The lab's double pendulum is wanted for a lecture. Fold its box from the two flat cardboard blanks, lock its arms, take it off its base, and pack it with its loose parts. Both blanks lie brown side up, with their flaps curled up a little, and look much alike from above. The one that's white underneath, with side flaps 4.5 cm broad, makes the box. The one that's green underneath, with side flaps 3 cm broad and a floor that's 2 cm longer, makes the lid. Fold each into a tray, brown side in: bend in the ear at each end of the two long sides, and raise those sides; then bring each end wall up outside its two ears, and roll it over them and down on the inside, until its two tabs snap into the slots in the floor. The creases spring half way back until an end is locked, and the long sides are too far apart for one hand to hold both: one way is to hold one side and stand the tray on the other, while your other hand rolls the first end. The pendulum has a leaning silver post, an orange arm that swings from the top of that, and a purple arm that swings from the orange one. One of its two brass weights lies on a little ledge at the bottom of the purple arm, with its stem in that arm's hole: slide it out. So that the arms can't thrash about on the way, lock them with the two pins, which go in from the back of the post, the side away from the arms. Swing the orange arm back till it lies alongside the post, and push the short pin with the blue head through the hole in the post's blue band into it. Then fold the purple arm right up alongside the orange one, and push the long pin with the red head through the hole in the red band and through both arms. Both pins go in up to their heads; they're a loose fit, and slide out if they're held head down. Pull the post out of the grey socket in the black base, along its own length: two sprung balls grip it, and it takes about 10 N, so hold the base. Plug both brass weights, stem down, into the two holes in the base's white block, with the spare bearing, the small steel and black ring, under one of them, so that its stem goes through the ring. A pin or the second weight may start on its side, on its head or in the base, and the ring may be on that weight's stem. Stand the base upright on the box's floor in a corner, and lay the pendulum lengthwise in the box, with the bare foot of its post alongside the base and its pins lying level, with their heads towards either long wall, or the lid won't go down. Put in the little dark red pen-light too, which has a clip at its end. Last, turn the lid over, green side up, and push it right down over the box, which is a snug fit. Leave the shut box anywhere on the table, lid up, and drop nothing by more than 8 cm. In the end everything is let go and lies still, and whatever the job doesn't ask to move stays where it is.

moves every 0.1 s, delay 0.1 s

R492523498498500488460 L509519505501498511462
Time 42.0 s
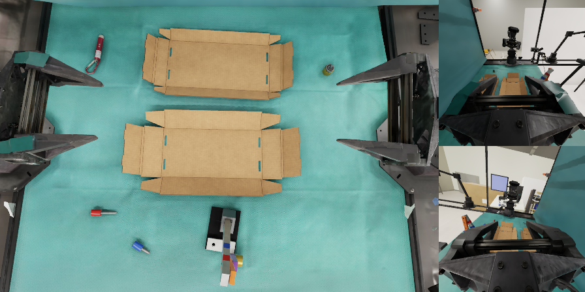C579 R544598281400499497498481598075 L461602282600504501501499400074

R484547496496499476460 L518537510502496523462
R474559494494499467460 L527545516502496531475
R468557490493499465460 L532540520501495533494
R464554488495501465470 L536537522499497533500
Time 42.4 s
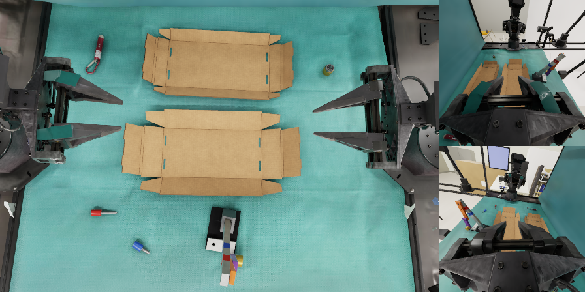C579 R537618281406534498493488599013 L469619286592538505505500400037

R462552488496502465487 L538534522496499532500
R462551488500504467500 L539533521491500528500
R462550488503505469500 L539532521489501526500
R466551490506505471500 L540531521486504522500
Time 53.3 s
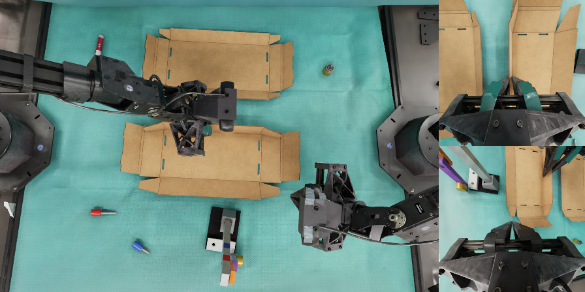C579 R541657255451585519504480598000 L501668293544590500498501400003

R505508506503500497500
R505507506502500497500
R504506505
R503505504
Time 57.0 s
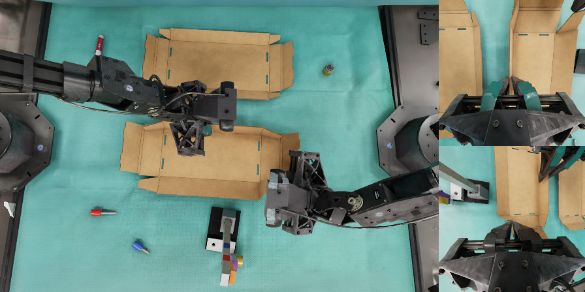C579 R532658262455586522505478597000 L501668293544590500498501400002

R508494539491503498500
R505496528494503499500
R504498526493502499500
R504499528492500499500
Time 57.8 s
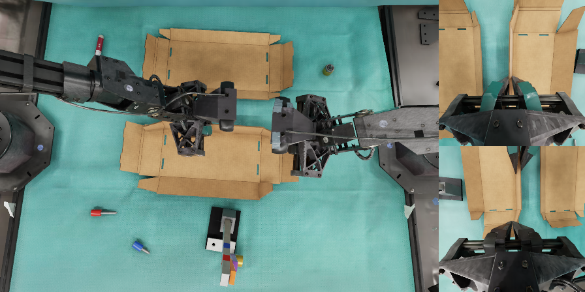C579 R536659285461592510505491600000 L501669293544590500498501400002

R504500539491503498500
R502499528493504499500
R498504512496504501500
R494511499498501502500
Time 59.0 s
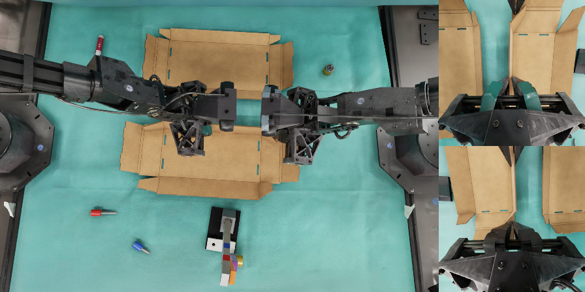C579 R534666289464593504508499600000 L501669293544590500498501400002

R496483496
R499477499
R499473499
R498480499
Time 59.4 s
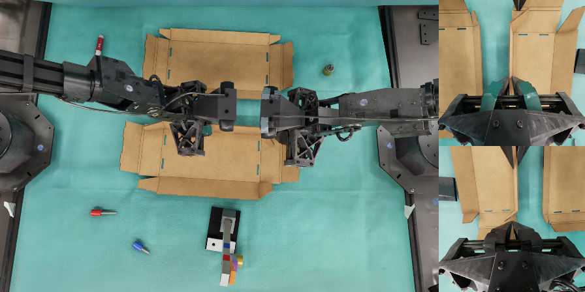C579 R535663288465594504507498600000 L501669293544590500498501400002

R495487500499501503500
R494492499
R494492499
R494492499
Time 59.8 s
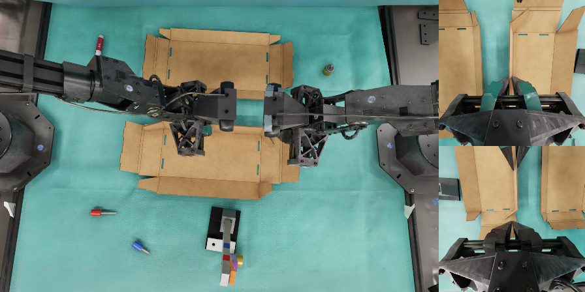C579 R535661288465594504507499600000 L501669293544590500498501400002

R494492500
R496495499
R497496500
hold
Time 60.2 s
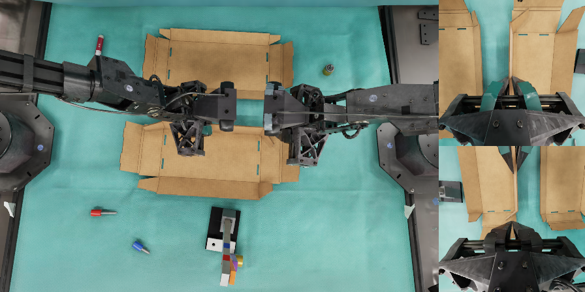C579 R534659288464593504508499600000 L501669293544590500498501400002

hold
hold
R515486500501502501500 L499482512
R531473501502504502500 L498465524501500500499
R533478502503507504500 L498453530504499499499
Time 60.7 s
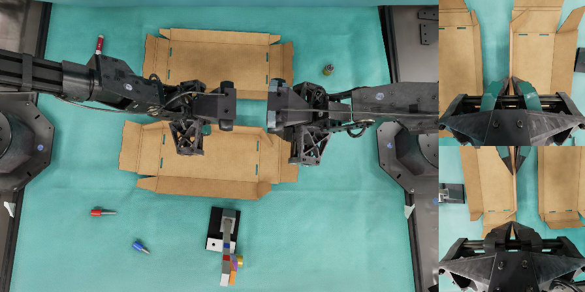C579 R537653288461592505511499599000 L500666296542591500497501400002

R529490501504509504500 L501448529506499497499
R523499500505509504500 L502452523507500497499
R521503501505510504500 L502451518509500497499
R520503502506510505500 L502449517511499497499
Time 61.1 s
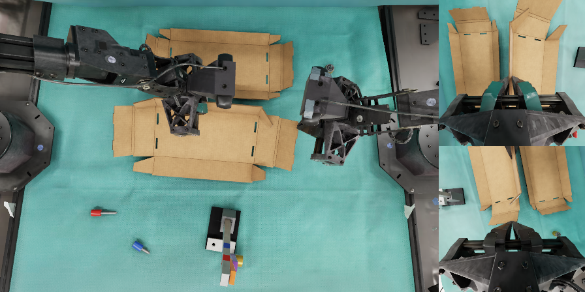C579 R545648290455588515526497597000 L498653304541591507497508400002

R517504502505508503500 L502453514511499496499
R518504503506509504500 L502455504515500496499
R520505505507513505500 L503454494518501497499
R521505503508514506500 L503454486521502497499
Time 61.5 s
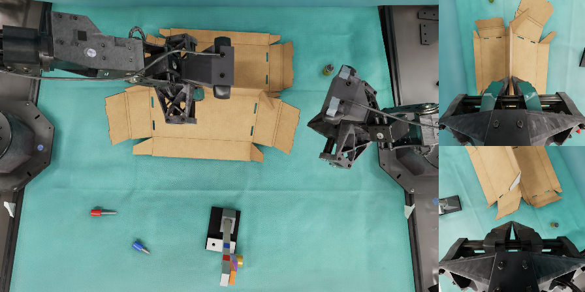C579 R550647292450583527542496591000 L497641306541589522499524403002

R520506503509514506500 L503455483522502496499
R517508502510514506500 L503465477522502497499
R515509502510514506500 L503472471522501497499
R512512501511513505500 L504477469521501497499
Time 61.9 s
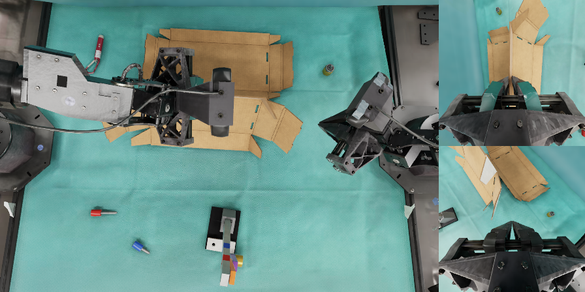C579 R555647292448575542561497579000 L497632298542581542498547412002

R509513500510511504500 L504482472518501497499
R507512501509509503500 L504487478515501498499
R505513499509510503500 L505489489510500498499
R505515499509511503500 L504492497505500498499
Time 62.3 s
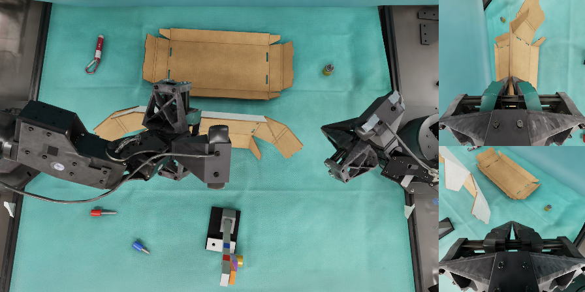C579 R557650291451568554573498568000 L497629289543572555496562422002

R503513498509509503500 L504493501502499498499
R500510497508507503500 L504494502
R500508498507506503500 L504493502
R500507498507506503500 L504493501
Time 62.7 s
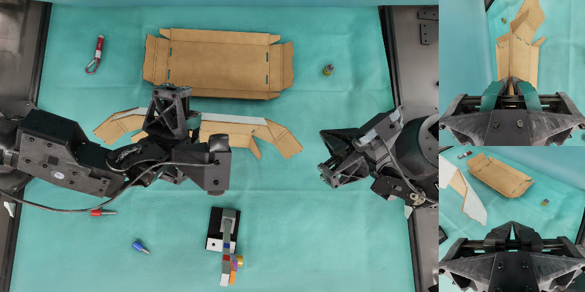C579 R557654290455563564581498559000 L497628289544571556496563422002

R501507499506506503500 L503495501
R500506498506505503500 L502498501
R501504500505503501500 L501498501
R502502501504501500500
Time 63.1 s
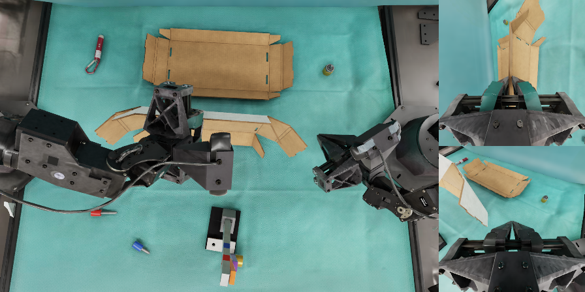C579 R557656289457559568585500553000 L498627290544570556498563423002

R502501502504500499500
R502501502504499499500
R503501502504499499500
R503500502503499499500
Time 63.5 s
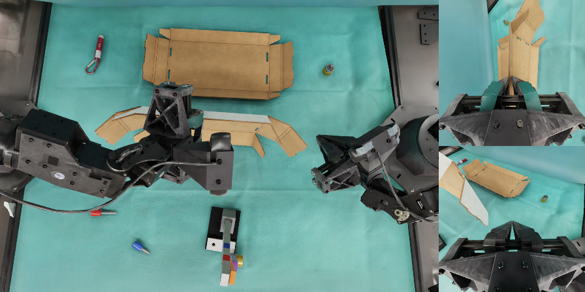C579 R557656289457558569585499553000 L498627290544570556498563423002

R502500503
R502501503
R502501503
R502501502
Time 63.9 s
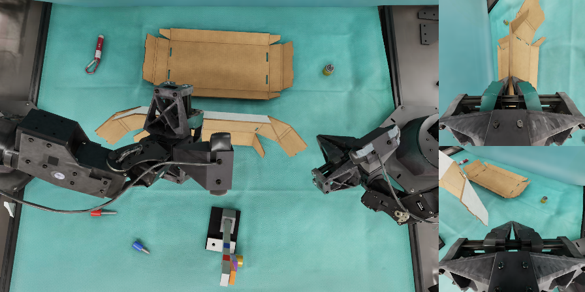C579 R557656289457557570584498554000 L498627290544570556498563423002

R502501502
hold
hold
hold
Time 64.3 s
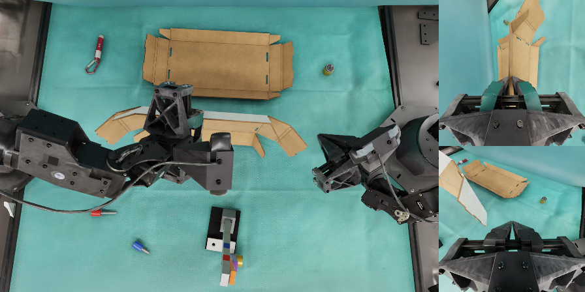C579 R558656289457557570584498554000 L498627290544570556498563423002

hold
L500509500
L500518501
L500525504503500500499
L498528509506500502499
L497526509507501502499
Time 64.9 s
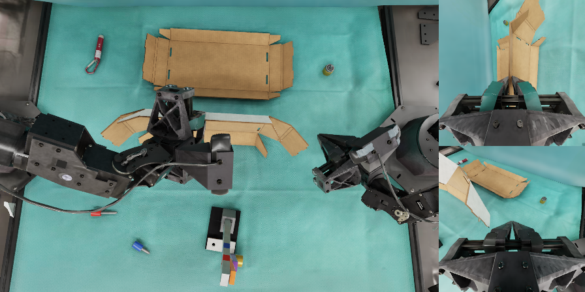C579 R558656289457557570584498554000 L499631290546568557500564423002

L496528506506501503499
L495526504504501503499
L496524502502501503499
L496522501501501503499
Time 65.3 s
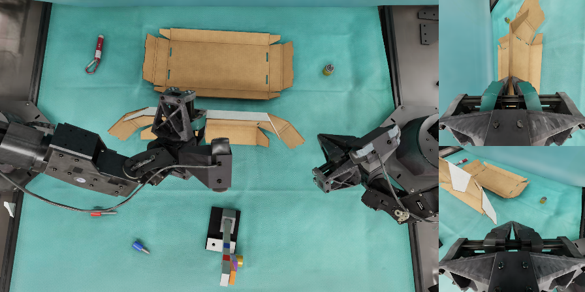C579 R558656289457557570584498554000 L499637293546564561501569427002

L496522502502501503499
R495502498 L495518500502501503499
R491504497 L495513501501501503499
R491504497 L494511500500500504499
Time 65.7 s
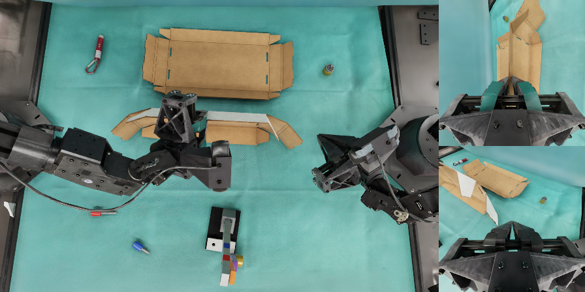C579 R557656289457557570584497554000 L499640294546563562501570428002

R493501498 L494511499507500503499
R496500499 L494512498515500503499
R497499499 L494513497520501503499
R497499500 L494513495521501503499
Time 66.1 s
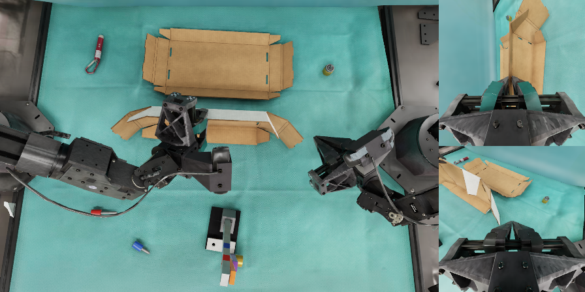C579 R556657288457557570584497554000 L499641294546554571501579439002

R497499499 L494512496521500504499
R498499500 L494512496522500504499
L494512496522500503499
L494512497521500503499
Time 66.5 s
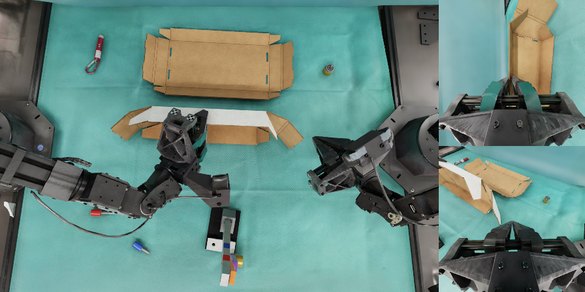C579 R555657288457557570584497554000 L499641294546534582501592462002

L494512498521500503499
L494511498521500503499
L494511498521499503499
L494511498521499503499
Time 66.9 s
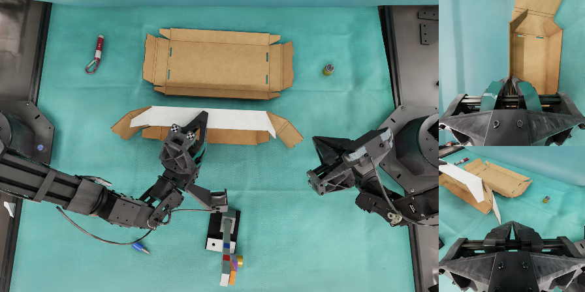C579 R555657288457557570584498554000 L499642293546512588501599486002

L494510499514499503499
L495509499506499503499
L495508500501499503499
L494508500500499503499
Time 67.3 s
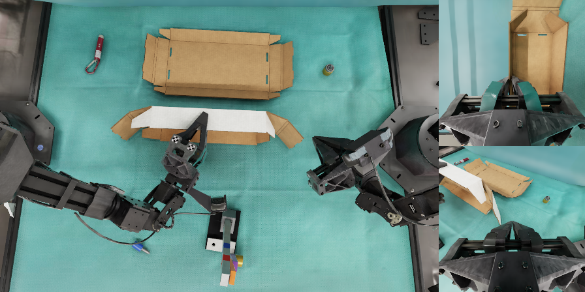C579 R555657288457557570584498554000 L499643293545501589501600498002

L494508500500499503499
L494508500500499503499
L495508500
L495507499
L495508499500499503499
R488502508498503503500 L494508500500499503499
R477503515497507505500 L495508499500500503499
R474503512498506503500 L495508499500499503499
R476501503 L494508500500499503499
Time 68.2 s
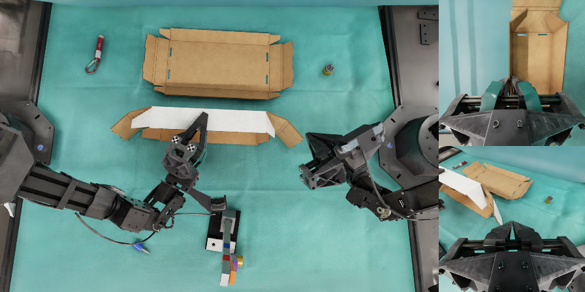C579 R551658291459557571587502549000 L499643293545501589501600498002

R478500501500498501500 L494508500500499503499
R479500505500495500500 L495507500499499503499
R479500511500495500500 L495507500499499503499
R480500511500496500500 L495508499500499503499
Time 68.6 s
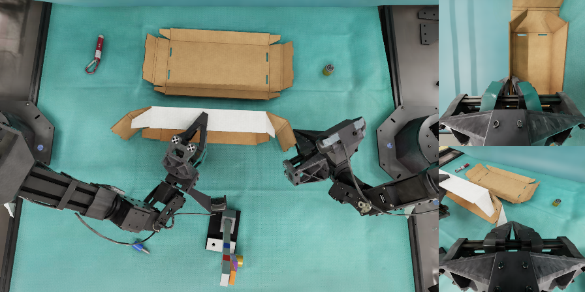C579 R543658293457558570587503550000 L499643293545501589501600499002

R486500506501497500500 L494508500500499503499
R487499501501495500500 L495508500500499503499
R486499498501494500500 L495507500499500503499
R485498498501494500500 L496507500
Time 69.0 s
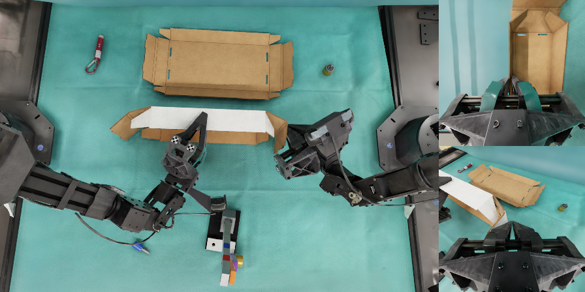C579 R538658295455558568584503554000 L499643294545501590501600499002

R488498498501496500500 L496508499499500503499
R490498499500497500500 L496507498500500503499
R491498500500497500500 L496508498500500503499
R489498498500496500500 L497507498
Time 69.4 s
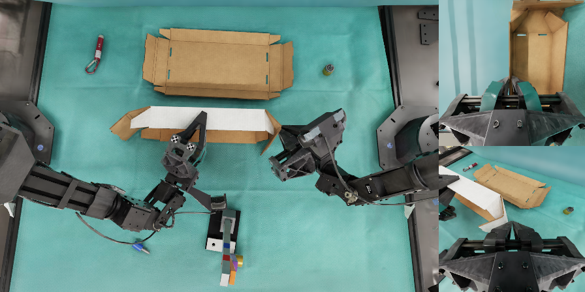C579 R535658294452558566582503557000 L499643294544501590501600499002

R489498498501495501500 L496508498499501503499
R490498499501496501500 L496508498499501503499
R493498501 L497508498499501503499
R496499501 L497507498
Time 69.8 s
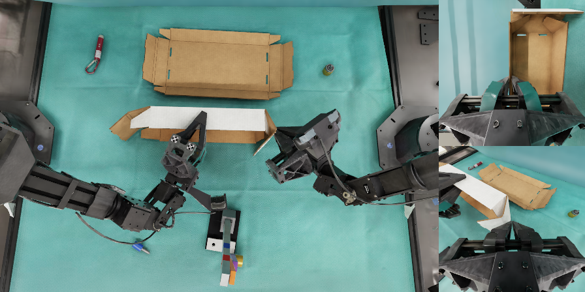C579 R533658293449558564580503560000 L499643294544501590501600499002

R497499501 L497507498
R498499500 L497507498
R497498499 L497507498
R498499499 L497507498
R498499499 L497507498500501503499
R498499500 L497507498
R498499500 L497508498499501503499
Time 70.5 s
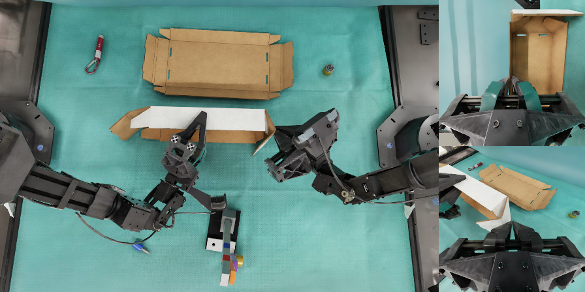C579 R532658293449557564580503560000 L499643294544501590501600499002

L496508498499501503499
L496507498499501503499
L497508497499501503499
R501500500500501500533 L497507498500501503499
R500500500500500500533 L496508498499501503499
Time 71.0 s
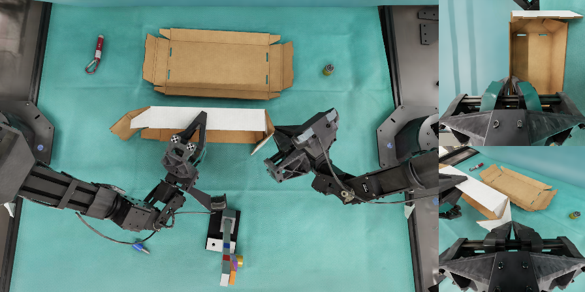C579 R532658293449557564580503561004 L499643294544501590501600499002

R500500499500500500524 L497507498499501503499
R501500499500500499506 L496508498499501503499
L496508498499501503499
L496508498499501503499
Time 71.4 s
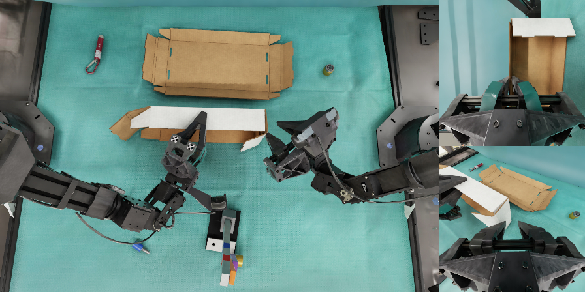C579 R532658294450557565580503560032 L499643294544501590501600499002

L496508497500501503499
R500500492500498500500 L496508498499501503499
R500500485500497500500 L496508498499501503499
R494499483500496500500 L497507498
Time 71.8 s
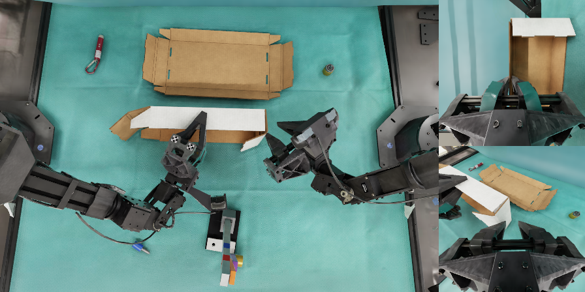C579 R532658292449557564579503561032 L499643294544501590501600499002

R488499484500497500500 L496507498
R483500492 L497507498500501503499
R481499498 L496508498499501503499
R485500505500508500500 L496507498
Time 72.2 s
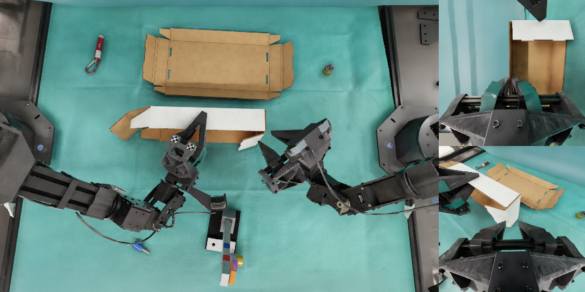C579 R527657287447557562577503564032 L499643294544501590501600499002

R489500509499516500500 L497507498
R494500511499520500500 L496508498499501503499
R497499512500522499500 L497507498
R499499513500523499500 L497507498500501503499
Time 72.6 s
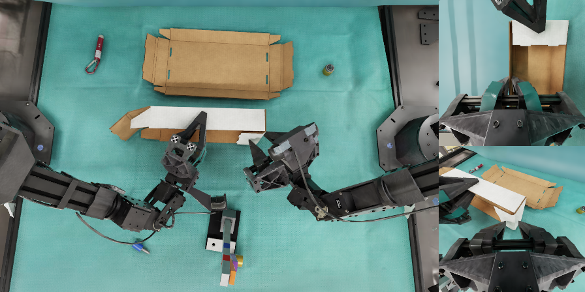C579 R524658289457558569586503550032 L499643294544501590501600499002

R501500513500523499500 L496507498500501503499
R502499514499523500500 L496508498499501503499
R503499515499523500500 L497507498
R503499514500516499500 L497507498500501503499
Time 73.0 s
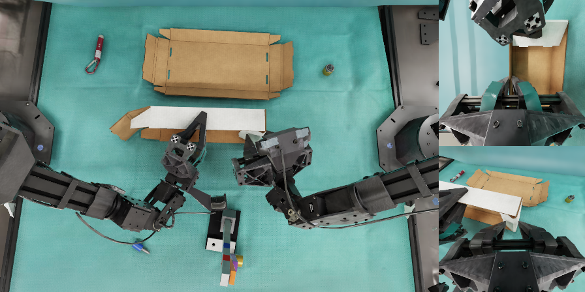C579 R524658291479558578597503524032 L499643294544501590501600499002

R504499514500515499500 L496507498500501503499
R505500513499516500500 L496507499
R504499513499515500500 L496507498
R503499511500510500500 L497507498
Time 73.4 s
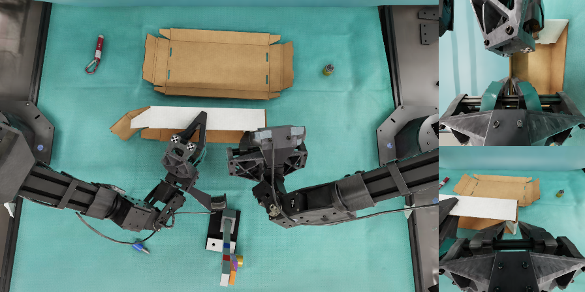C579 R525658294492559580600502509032 L499643294544501590501600499002

R502498509500506501500 L497508497499501503499
R502499506500503500500 L496508498
R502498506500503501500 L497507498
R502499506 L497507497
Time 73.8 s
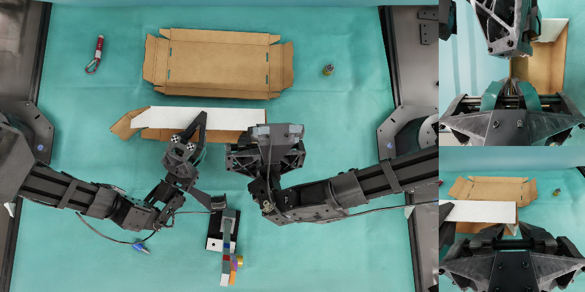C579 R526658294494559580600501506032 L499643294544501590501600499002

R501498506 L497507498
R501499506 L497507497
R501498504 L497507497
L497507497
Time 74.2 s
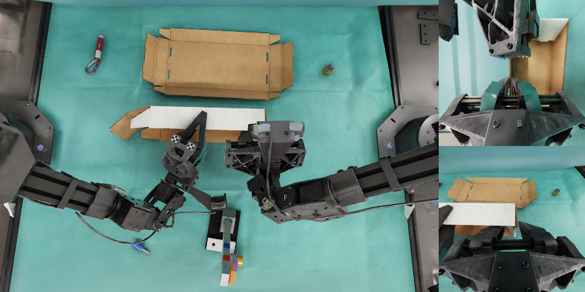C579 R526658296495559581600502504032 L499643294544501590501600499002

L497507498
R502502499500503500468 L496507498
R503504498500505500468 L497507497
R505505498500505499480 L496507498
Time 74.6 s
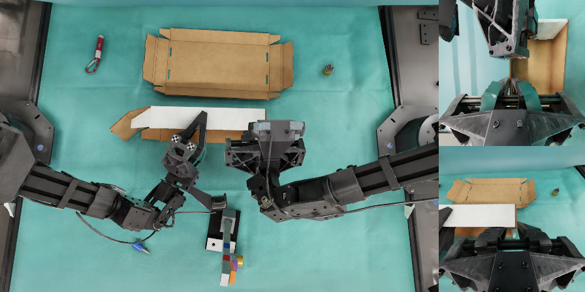C579 R528658296499558581600501501008 L499643294544501590500600499003

R500505497499502500493 L496507497
R499504498499501501493 L496507497
R499504498499501501493 L496507497
R499504498 L496507497
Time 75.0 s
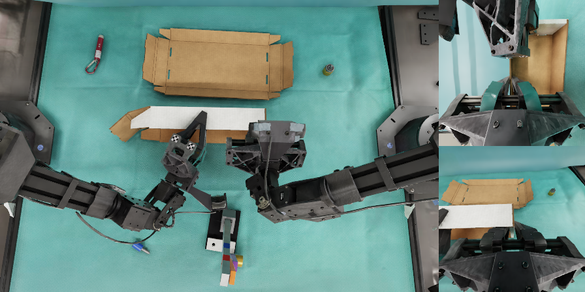C579 R528658296500558581600501499008 L499643294544501590500600499002

R499504498 L496507497
R499504497 L496507497
R499504498 L496507497
R499504498 L497507497
R499504498 L496507498
R499504498 L496507497
R500504498499500501519 L497507497
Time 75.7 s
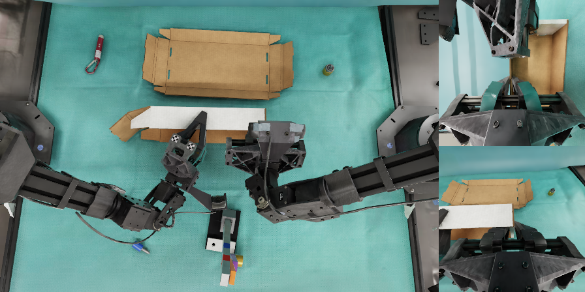C579 R528658296500558582600501499008 L499643294544501590500600499002

R500504498499500501519 L496507497
R500504498499499500514 L496507498
R500501498 L496506497
R500500498 L496507497
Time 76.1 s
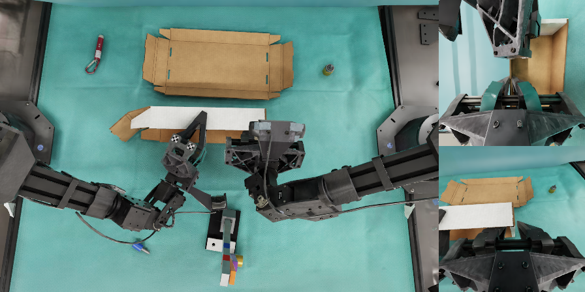C579 R527659296500559581600503498025 L499643294544501590500600499002

L496507497
L496507497
L496507497
L496507497
R501490488 L496507497
R502481476 L496507498
R501473466 L496507497
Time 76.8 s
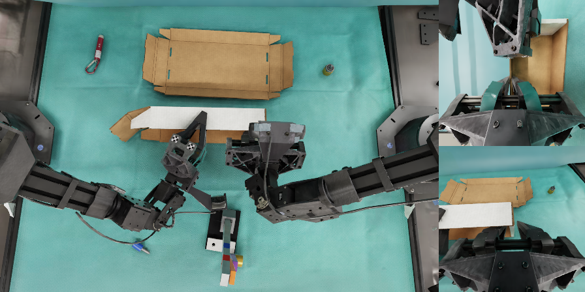C579 R528658294502558581600500498025 L499643294544501590500600499002

R498476473 L496507497
R508474484 L496506498
R519471493499501503500 L496507498
R528466494 L496507498
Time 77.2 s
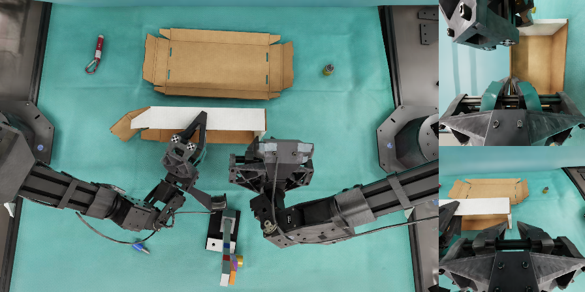C579 R531650287501558581600501498025 L499643294544501590500600499002

R521476495 L497507497
R521477497498496499500 L496500498
R524474498497491497500 L496494499497500502499
R517479498497486496500 L496493502489501502499
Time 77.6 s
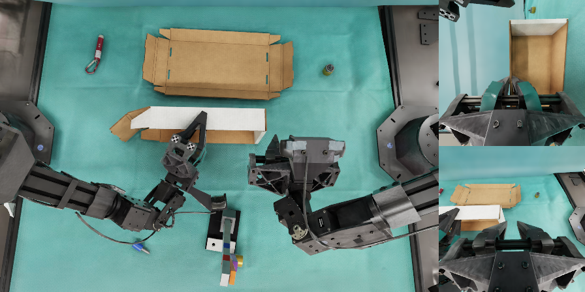C579 R538643286499559581600500502025 L499643294544502590500600498002

R506488498496482495500 L495492506482501501499
R497497499496480494500 L494492510479500501499
R493499499495479494500 L494491513478499500499
R490501498495479495500 L495494513478499500499
